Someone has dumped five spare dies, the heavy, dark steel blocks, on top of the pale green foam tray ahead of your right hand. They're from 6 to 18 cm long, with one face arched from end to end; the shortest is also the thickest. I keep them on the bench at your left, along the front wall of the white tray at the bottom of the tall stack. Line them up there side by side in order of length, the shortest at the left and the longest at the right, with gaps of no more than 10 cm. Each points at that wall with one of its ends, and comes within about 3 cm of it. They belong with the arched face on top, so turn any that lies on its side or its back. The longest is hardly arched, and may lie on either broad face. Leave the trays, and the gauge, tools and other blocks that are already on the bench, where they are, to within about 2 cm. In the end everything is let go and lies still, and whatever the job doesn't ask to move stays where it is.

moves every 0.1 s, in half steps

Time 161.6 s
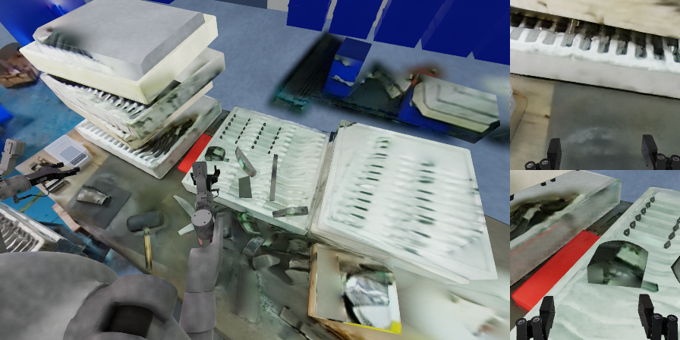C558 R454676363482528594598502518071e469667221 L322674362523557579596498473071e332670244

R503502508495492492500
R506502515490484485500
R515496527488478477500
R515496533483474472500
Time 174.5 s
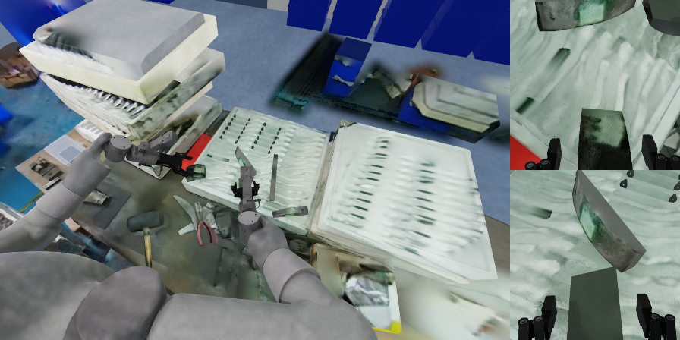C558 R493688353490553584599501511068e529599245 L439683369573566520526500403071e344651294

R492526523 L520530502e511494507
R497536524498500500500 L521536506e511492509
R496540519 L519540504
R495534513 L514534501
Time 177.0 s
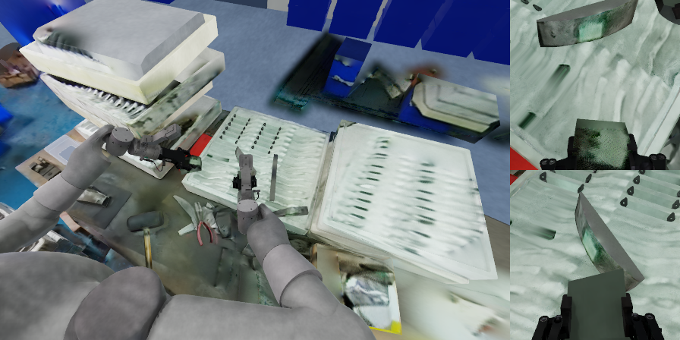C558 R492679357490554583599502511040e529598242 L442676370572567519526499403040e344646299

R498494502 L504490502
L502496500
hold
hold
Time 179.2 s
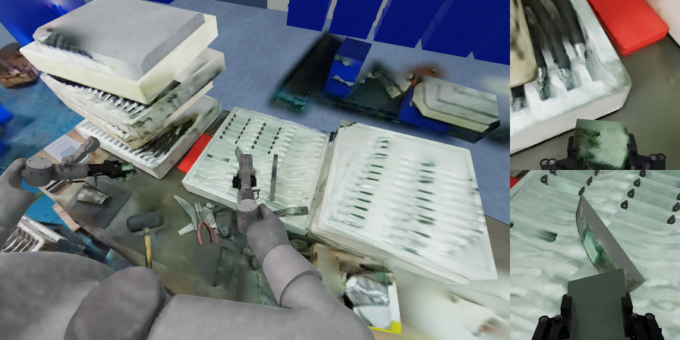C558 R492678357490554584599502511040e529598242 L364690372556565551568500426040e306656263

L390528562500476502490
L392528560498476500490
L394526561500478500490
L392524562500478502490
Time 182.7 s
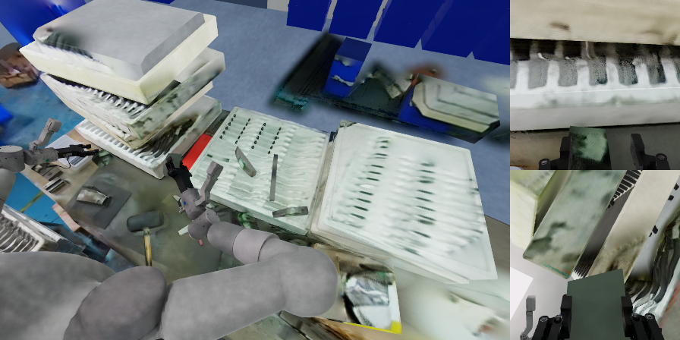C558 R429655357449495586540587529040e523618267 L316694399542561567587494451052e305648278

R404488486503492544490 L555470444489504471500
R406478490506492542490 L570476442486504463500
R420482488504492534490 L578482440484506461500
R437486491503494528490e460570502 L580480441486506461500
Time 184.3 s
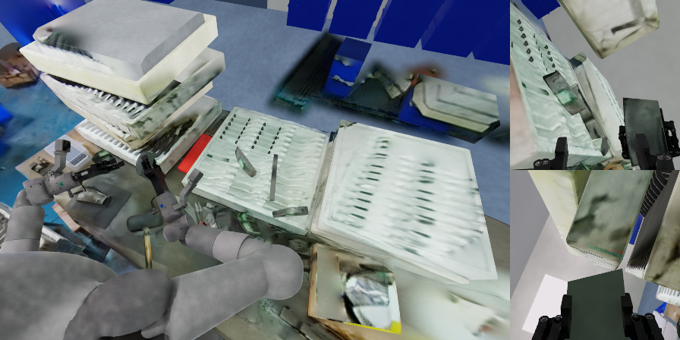C558 R410650356450476583511594534040e512638271 L380660358589493545515411458061e335670252

L581484443484508463505
L579478446486508463500
L564486457489508471500
Re499506490 L534498476493506487500e506500477
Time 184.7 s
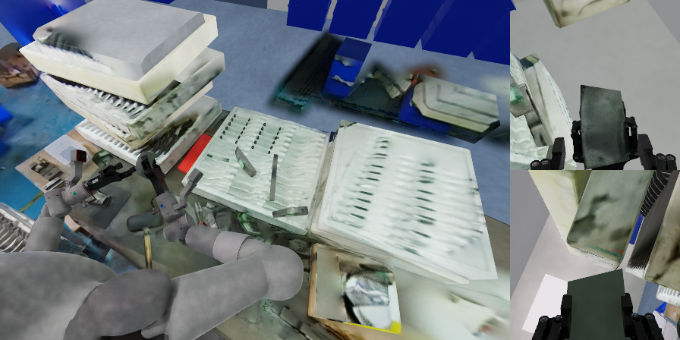C558 R410650356450476583511593534040e512638271 L392654349588476542492407463064e346672245

Re499506490 L513508489496502496500e476500486
L522508482493504495500
L524506481493504493500
L515506488496504496500
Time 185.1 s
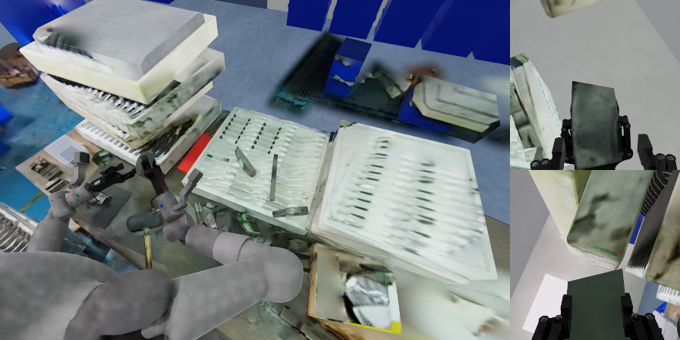C558 R410650356450476583511594534040e512639270 L395653348587473542489407465064e345672243

L507510493
L507510493
L507510493
L505510493
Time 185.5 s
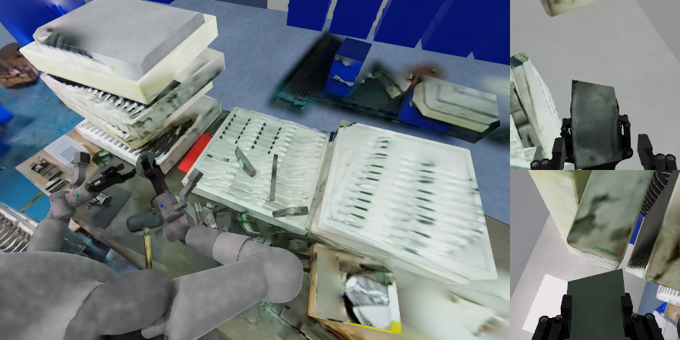C558 R410650356450476583511594534040e512639270 L395653348587473541488407465064e345672243

L503510494
L504506496
L502504498
hold
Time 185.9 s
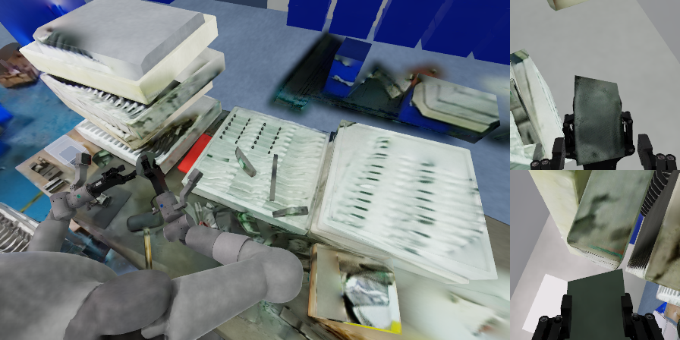C558 R410650356450476583511594534040e512639270 L396654347587474541488407466064e346672242

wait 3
L515498508
L530494517502498500500
L522490514
L517490512e479500508
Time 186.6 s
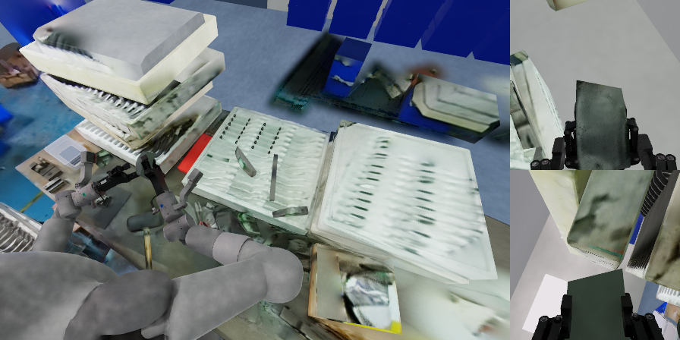C558 R410650356450476583511594534040e512639270 L400654349587473542488407465064e347672244

L520492514e473500509
L523496510
L519492510
L513492509e479498508
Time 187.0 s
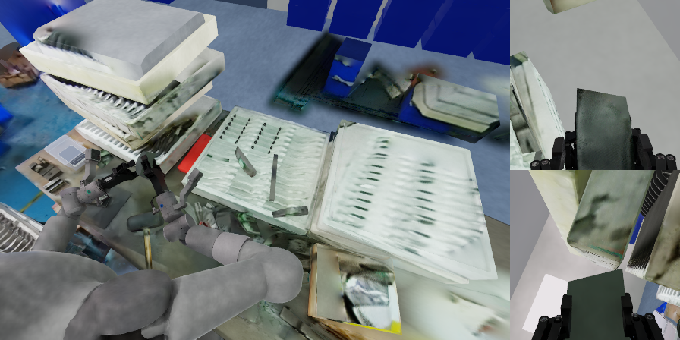C558 R410650356450476583511594534040e512639270 L404652351587473542488407465064e345672245

L509494507e467498507
L509502505
L511496507
L511494507
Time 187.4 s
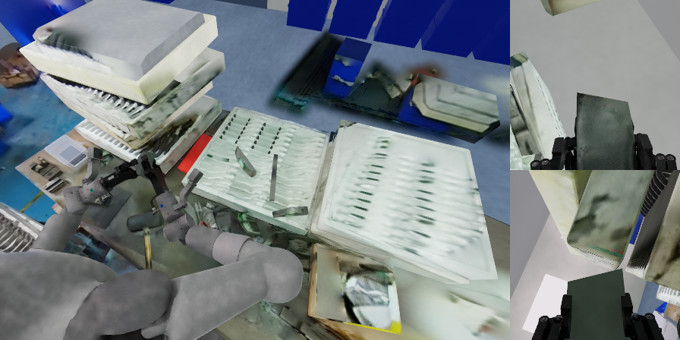C558 R410650356450476583511594534040e512639270 L406652352587474541488407465064e341671247

L511492507e467496509
L505494506500498498460e463496508
L502504500500500502460
L500500500500500500460
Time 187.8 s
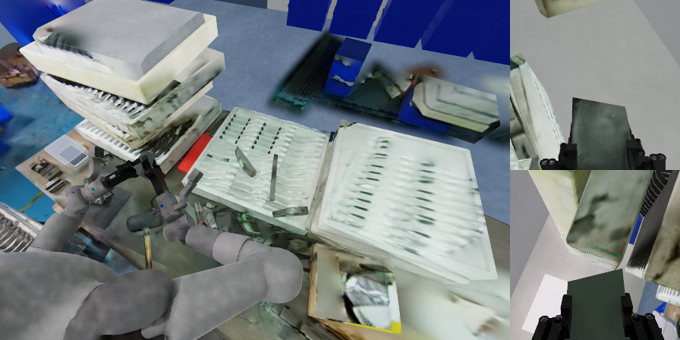C558 R410650356450476583511594533040e512639270 L407651353587473542488407465040e337671247

L500502502500500502461
L500500502500500502461
L500500502500500500461
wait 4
R500500500500500500529
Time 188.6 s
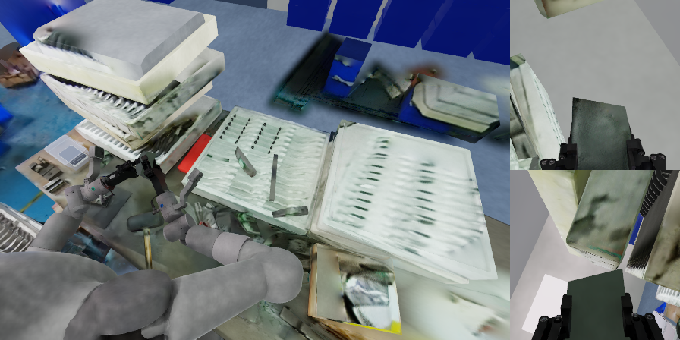C558 R410650356450476583511594534041e512639270 L407651353587473542488407465040e337671248

R500500500500500500529
R500500500500500500525
R502506502498500498507 L498490498
R502510502 L498488498
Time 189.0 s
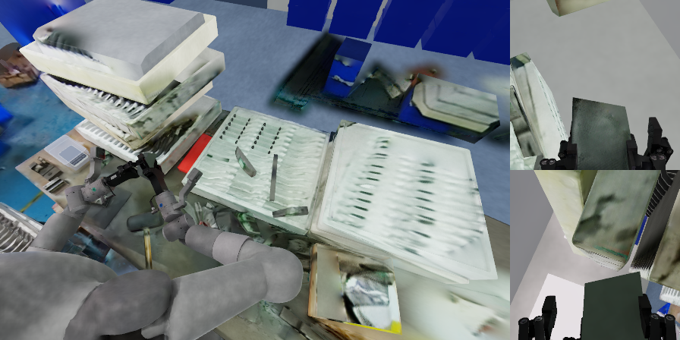C558 R410649356450475583511593535068e512639270 L407653353587475542489407466040e337671248

R502510502 L498490498
R502510500 L500490498
R502508500 L500492500
R502506500 L500494500
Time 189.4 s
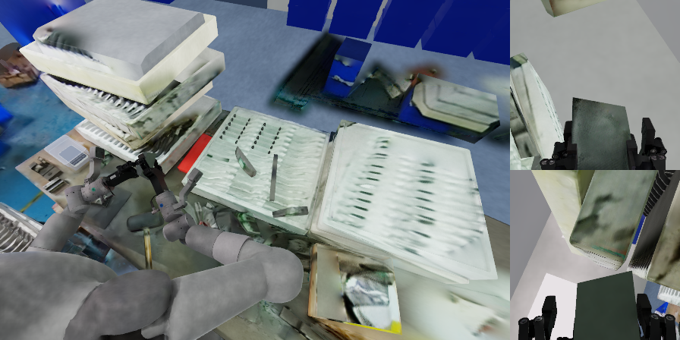C558 R410649356449476583511593534068e512638270 L407652353587474542488407466040e337671248

R500504500
hold
R512506481 L483504494502500502490
R524512463 L467510487
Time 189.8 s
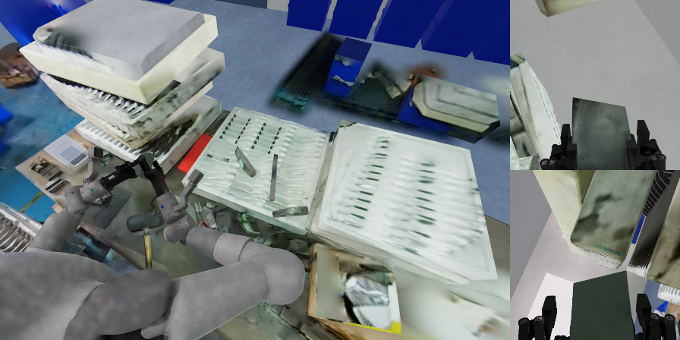C558 R411650353449476583511593534068e513637268 L405652352587473541488407465040e335671247

R539522450502498496500 L443532496502498518490
R551524444501494490500 L432546505503498532490e420482502
R562524459503486476500 L421552516506498542490e409474512
R572520474509480467500 L421552518507498544490
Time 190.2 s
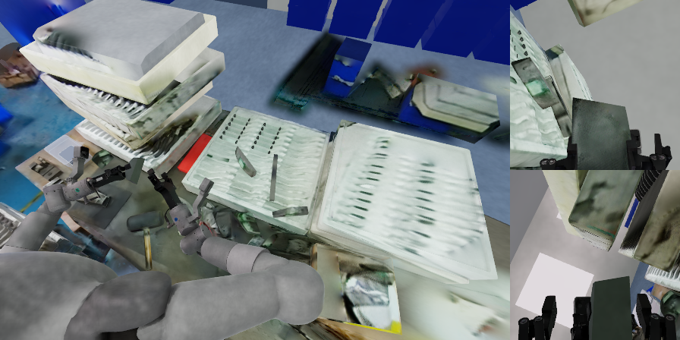C558 R421654344440480577518591538068e521627260 L392661353591492541509408462040e321667248

R579516488510480463500 L422552520507498544490
R579516490510480463500 L418552525507496544490
R579514490510478463500 L421550530507496544490
R579516490510480463500 L421550534507498544490e434458525
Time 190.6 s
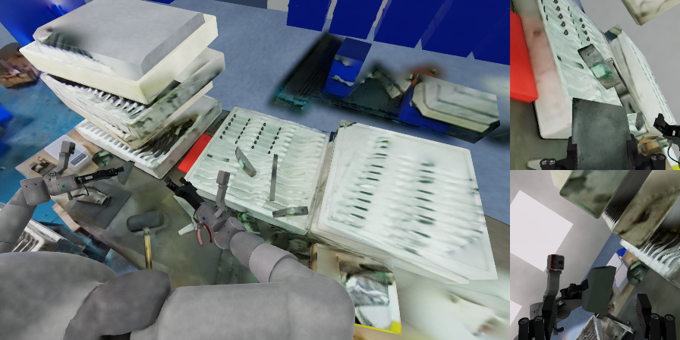C558 R435658340424493565533581548068e528611253 L376672357589518543537417458040e309661251

R580512492512480463500 L426550538506498542490e441456530
R577512490512480465500 L424552542507496544490
R579512490512480465500 L426550544507496544490
R577514490510478463500 L425548550507496544490
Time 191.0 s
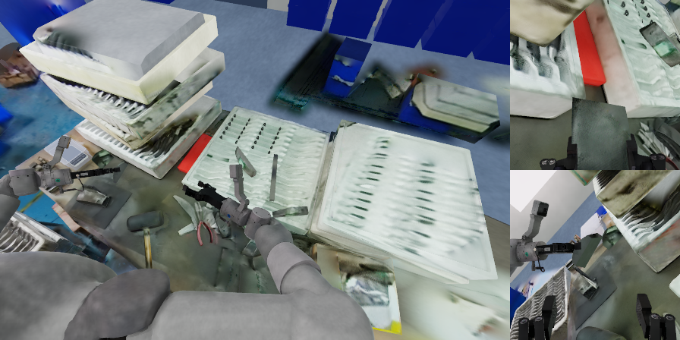C558 R450662336414510551543567560068e529601248 L362683365579542545561434455040e300653257

R578512492510480465500 L425548552509496543490
R578510492510480465500 L425546552509496543490
R575512490510478465500 L423548552507496544490
R576510492512478465500 L423546552509496543490
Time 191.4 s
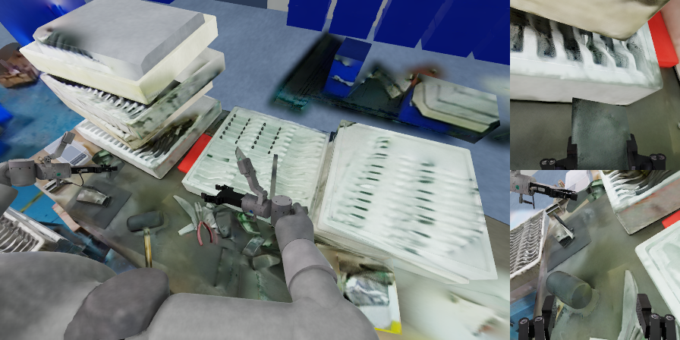C558 R466666333412530537547551572068e529597245 L349693374562562548578458453040e297648265

R575512490510480465500 L423544552509496543490
R575512490510480465500 L423546552509496545490
R575512490511478467500 L423544552509496543490
R573510490511478467500 L427540550506496540490
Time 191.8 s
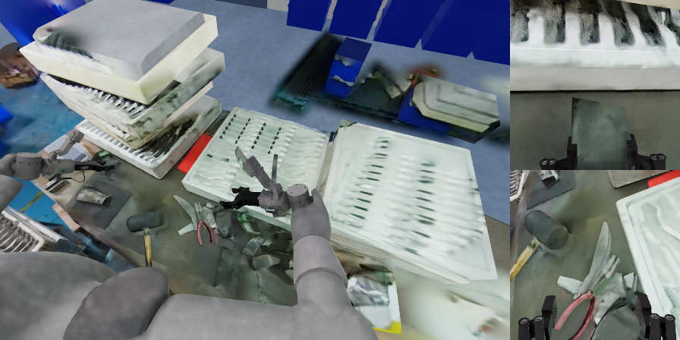C558 R481670329417550525545533583068e529596243 L335704383541575552587485453040e298645271

R574510492510478465500 L440530540506498534490
R574510492513478467500 L451522533507498525490
R574510496513478467500 L468510521505498514490
R574512496510478465500 L479502510503496508490
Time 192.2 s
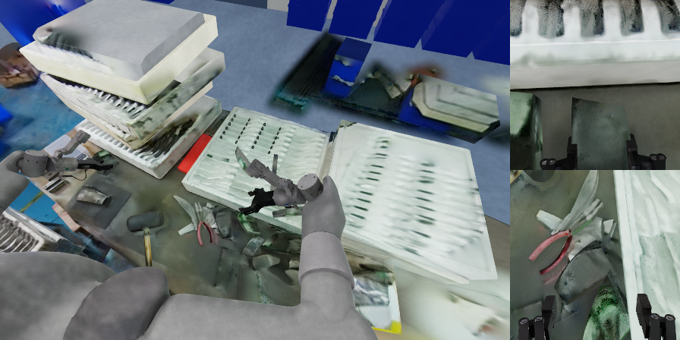C558 R497673327429569516537516592068e529596243 L329708387531579553588498453040e299644275

R572510501511478467500 L485496508
R572512501511478467500 L487496507
R573512504511478467494 L485498506
R573512506511478467494 L485498506
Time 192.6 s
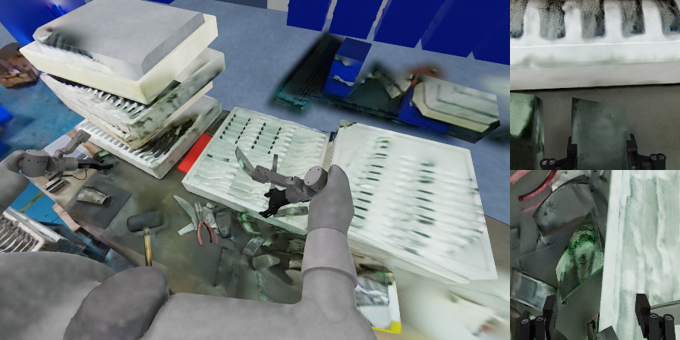C558 R513677326447584511523502597065e529596244 L329708388530579554588499453040e299644275

R575512508511476467492 L486498505
R575512508509476467495 L490498503
R574512512509478467493 L494498503
R574512512511478467495 L496498502
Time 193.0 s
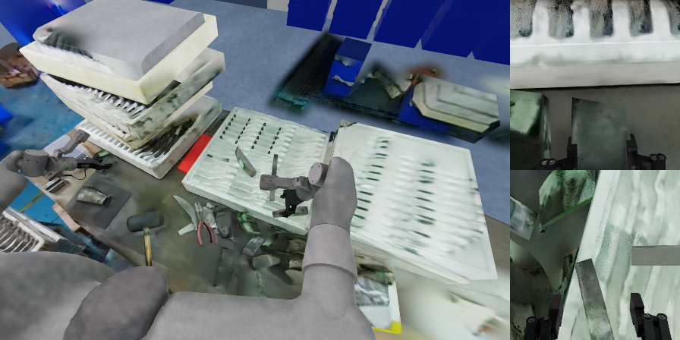C558 R530680327469595509505492600056e529598246 L328708388528579554589500454040e299644275

R572512513511478469494
R571512511509478471500
R555510508508482477500
R541508508506488481500
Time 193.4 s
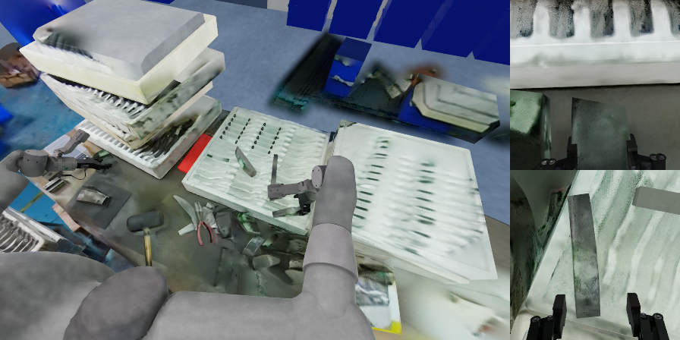C558 R544682329487598512489486598052e529598246 L328708388528579554589500454040e299644275

R520504502503494490500
R504502498
hold
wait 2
R492516497498498500495 L505512506
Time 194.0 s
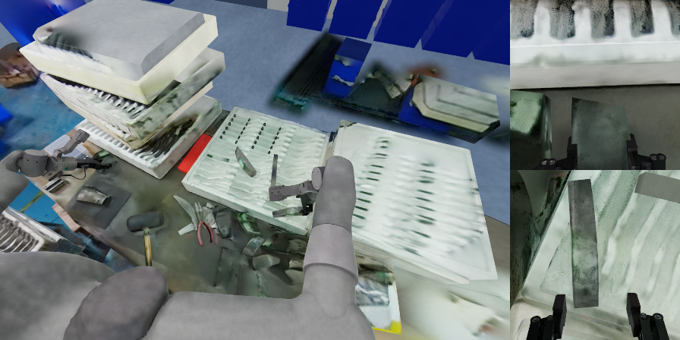C558 R545683329489599513487486598051e529598246 L327708389528579555589500454040e299644275

R483530496500498500495 L507524511
R473548495500498498491 L515536512498502498490
R471558491498498498494 L517538512
R475554491 L513532509
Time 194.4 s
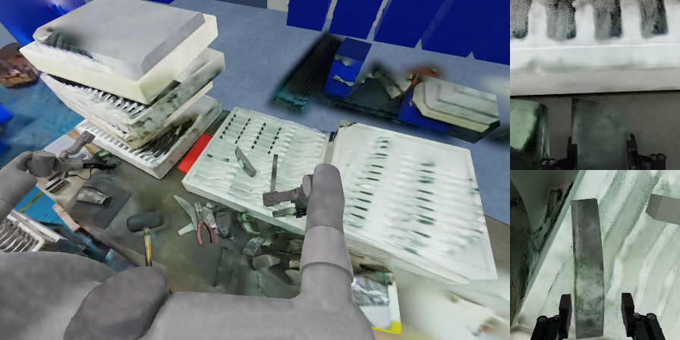C558 R541692329490599513486485598043e529599247 L329714392529579554589500454040e303645279

R477548494 L511526505
R483538496 L506524501
R485532495 L506522499
R492518499500500500460 L506514499498502500514
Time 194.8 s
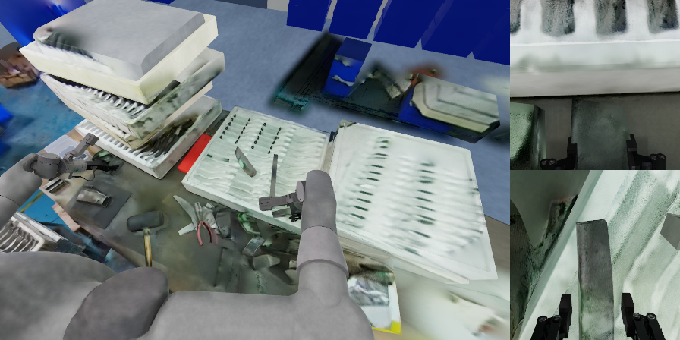C558 R538699328490599513486486598036e529600248 L329717393529579555589500454041e305646280

R496508498500500500460 L506508497498502500513
R498502500500500500470 L506508495498502500511
R498502500500500500477 L503516488
R498502500500500500477 L503518488
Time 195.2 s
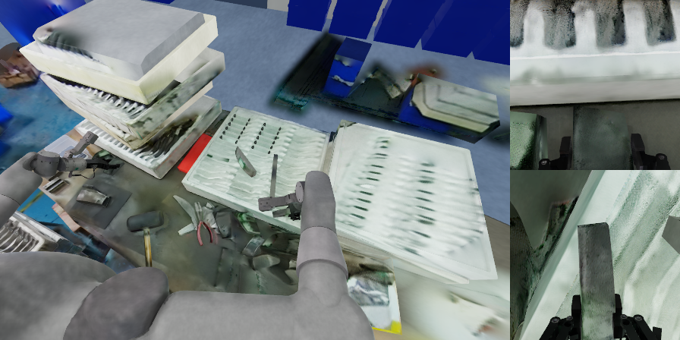C558 R538699328490599513486486598023e529600248 L330716394530578555588500453052e305645281

R498502500500500500477 L503518486
L503514488
L497490486
L492466485
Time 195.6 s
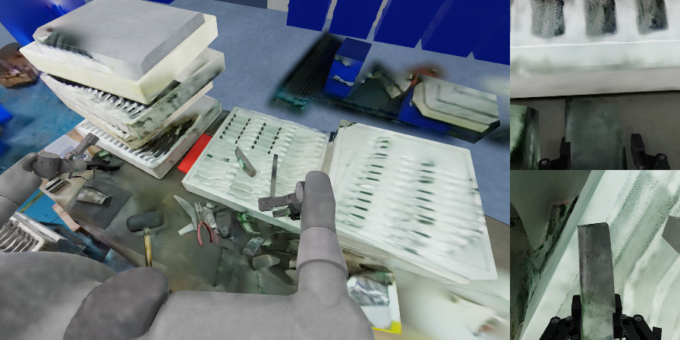C558 R538699328490599513486486598023e529600248 L330716391530579553588499452052e304645280

L486444483
L486434479
L491456487
L491470489
